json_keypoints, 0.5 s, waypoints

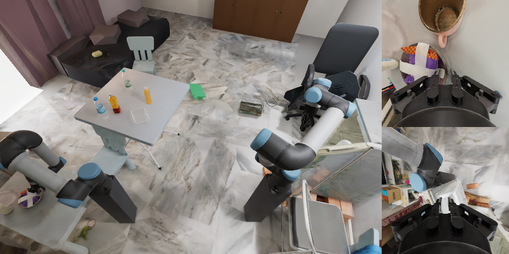R 211 -688 1099, -33 8 -94, 91 -24 -34, 18. L 54 1169 518, -13 23 -96, 62 -74 -26, 28. Camera -540 0 2066, 62 -1 -79, -1 -100 0
{"right": {"points": [250.3, -698.3, 1211.3, 193.4, -683.6, 1105.0, 227.6, -692.7, 1092.1]}, "left": {"points": [69.4, 1140.9, 633.3, 69.1, 1150.9, 511.3, 39.3, 1186.7, 523.9]}}

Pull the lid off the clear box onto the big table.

{"right": {"points": [256.3, -691.3, 1207.5, 201.0, -675.5, 1100.5, 235.2, -684.8, 1088.0]}, "left": {"points": [71.8, 1137.3, 643.3, 71.6, 1147.2, 521.3, 41.7, 1183.2, 533.9]}}
